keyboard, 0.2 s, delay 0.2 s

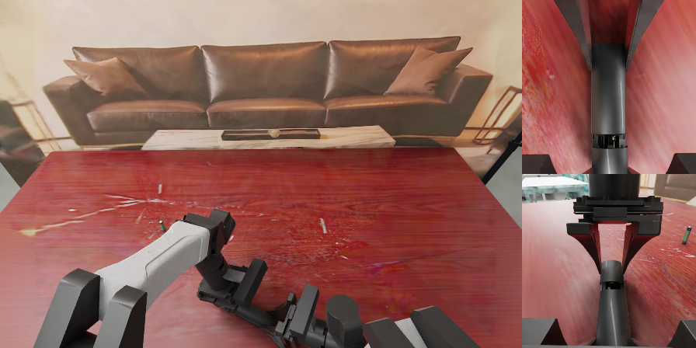R 17 695 240, -88 25 41, 43 0 90, 33. L -93 681 292, 32 93 -15, -42 0 -91, 33. Camera 703, 0 69 73, 100 0 0

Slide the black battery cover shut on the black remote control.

R> a2 r4 w2 i1 x13 L> d24 s14 k2 e1 l3 x6
